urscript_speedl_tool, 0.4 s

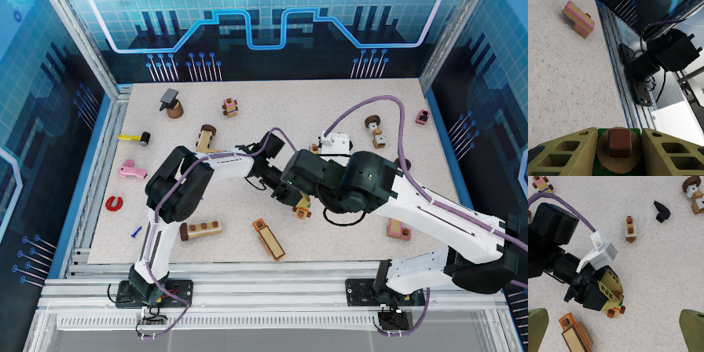R 114 635 363, -2 75 66, 99 9 -8, 93. L 100 837 393, 80 26 -53, -21 -72 -67, 30. Camera 933, -2 87 49, 100 2 0

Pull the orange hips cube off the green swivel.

speedl(in_tool([-0.105, -0.086, 0.040, -0.03, 0.16, 0.26]), a=5) # right
rq_move(0) # right
speedl(in_tool([0.003, 0.003, -0.032, -0.02, 0.01, -0.45]), a=5) # left
rq_move(206) # left
